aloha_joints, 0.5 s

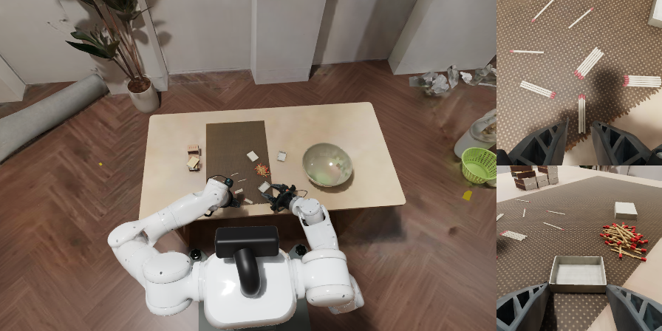R joints -97 -67 80 -93 6 15 34, 453 -98 9, 63 62 -47, 70 -72 0, 49. L joints 50 -48 -23 -110 -107 52 60, 392 80 43, 30 -16 -94, -47 -88 0, 20. Camera -118 -1 1262, 49 -1 -87, -3 -100 -1
[0.865, -0.837, -0.409, -1.917, -1.862, 0.913, 1.049, 0.23, -1.687, -1.169, 1.403, -1.631, 0.101, 0.270, 0.601, 0.58]

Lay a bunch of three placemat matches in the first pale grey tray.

[0.827, -0.823, -0.364, -1.919, -1.875, 0.886, 1.031, 0.22, -1.687, -1.169, 1.403, -1.631, 0.101, 0.270, 0.601, 0.55]
